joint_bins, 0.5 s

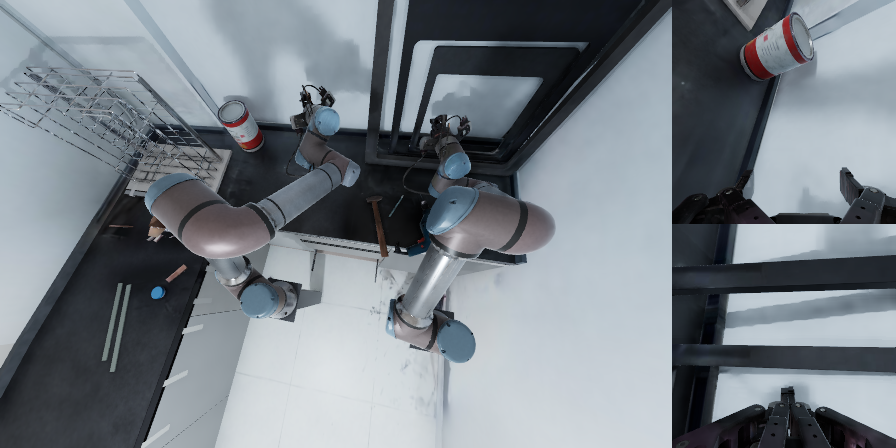R joints 81 -51 99 -210 -70 87, 823 -223 217, 93 19 -30, 31 2 95, 0. L joints 62 -70 97 -149 -40 50, 750 306 289, 66 51 -56, 54 19 82, 87. Camera 81 -5 954, 30 14 -94, 18 -98 -9

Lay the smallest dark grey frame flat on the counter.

131 141 109 134 125 129 1 128 128 128 128 128 128 254
